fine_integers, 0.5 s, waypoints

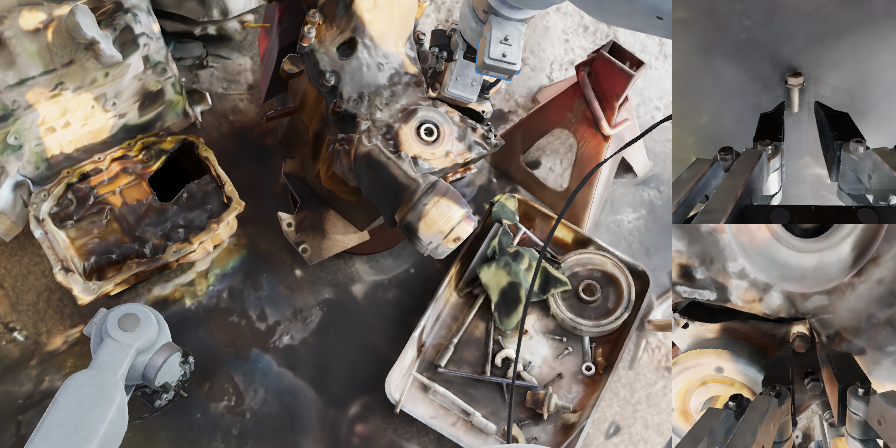R 610 -321 356, 24 14 -96, 45 86 24, 18. L 396 168 36, 0 0 -100, 61 -79 0, 20. Camera 104 6 1195, 38 -13 -92, -33 -94 0
61039,-32106,35592,7216,28397,2931,1777,39552,16780,3553,29699,10111,-2,1957

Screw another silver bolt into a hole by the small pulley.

60213,-32384,37960,7188,28520,2899,1670,39482,16997,2041,29760,10046,-33,0
